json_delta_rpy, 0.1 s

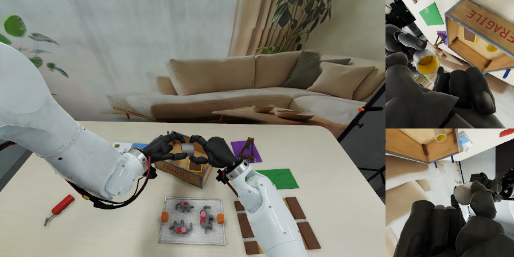R 473 -6 218, 8 97 -25, -90 -4 -43, 42, tips -12 -124 198, -11 -178 194, -20 -127 109, -5 -129 101, 11 -125 93. L 465 32 215, 4 -96 -28, 95 12 -29, 64, tips -44 95 193, -40 170 192, -33 122 110, -15 126 104, -3 128 97. Camera 82 -11 704, 72 1 -70, 0 -100 -1

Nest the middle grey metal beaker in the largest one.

{"right": {"grip": 0.27}, "left": {"grip": 0.67}}
